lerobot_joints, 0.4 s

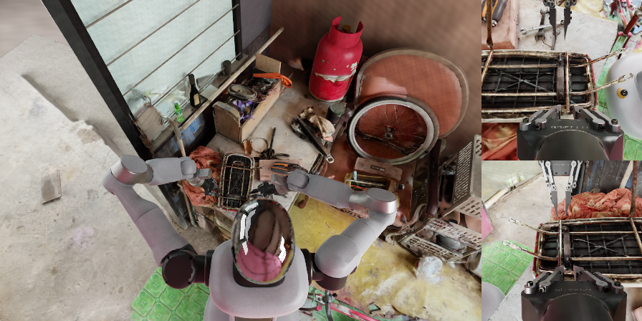R joints -1 46 -68 93 45 -15 -27, 451 2 101, 12 71 -69, 99 -12 5, 16. L joints 141 51 -57 -90 -58 -5 33, 456 154 99, 0 -47 -88, -99 13 -6, 20. Camera -190 37 1441, 53 1 -84, -1 -100 -1
{"right_j1.pos": -1.3, "right_j2.pos": 45.8, "right_j3.pos": -68.0, "right_j4.pos": 92.9, "right_j5.pos": 45.2, "right_j6.pos": -14.6, "right_j7.pos": -27.4, "right_grip.pos": 16, "left_j1.pos": 140.5, "left_j2.pos": 50.6, "left_j3.pos": -57.4, "left_j4.pos": -89.5, "left_j5.pos": -58.1, "left_j6.pos": -4.8, "left_j7.pos": 32.7, "left_grip.pos": 20}

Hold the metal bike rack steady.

{"right_j1.pos": -2.0, "right_j2.pos": 47.2, "right_j3.pos": -68.2, "right_j4.pos": 91.7, "right_j5.pos": 45.1, "right_j6.pos": -14.4, "right_j7.pos": -26.6, "right_grip.pos": 15, "left_j1.pos": 142.8, "left_j2.pos": 51.8, "left_j3.pos": -58.0, "left_j4.pos": -88.8, "left_j5.pos": -58.5, "left_j6.pos": -4.5, "left_j7.pos": 31.2, "left_grip.pos": 20}
